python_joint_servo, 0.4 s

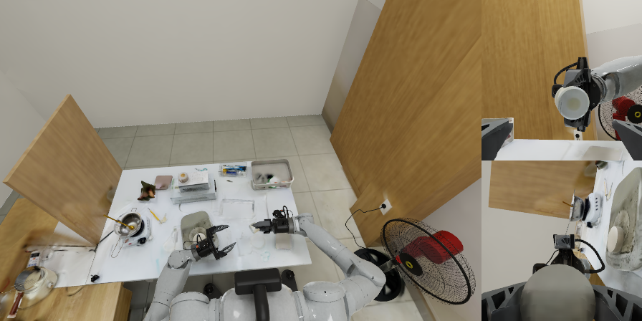R joints -65 -35 42 -94 116 51 33, 363 -43 171, 5 100 -1, 11 -1 -99, 46. L joints 102 -49 -79 -101 -43 -23 -58, 339 77 167, 30 -93 20, -94 -32 -12, 79. Camera -76 45 1201, 64 -4 -76, -8 -100 -1
right.servo_j([-1.127, -0.608, 0.736, -1.648, 2.025, 0.890, 0.571])
right.gripper.move(0.046)
left.servo_j([1.785, -0.849, -1.375, -1.768, -0.743, -0.409, -1.005])
left.gripper.move(0.079)

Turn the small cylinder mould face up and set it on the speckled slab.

right.servo_j([-1.152, -0.612, 0.717, -1.674, 2.173, 0.854, 0.509])
right.gripper.move(0.000)
left.servo_j([1.761, -0.856, -1.365, -1.762, -0.747, -0.411, -1.019])
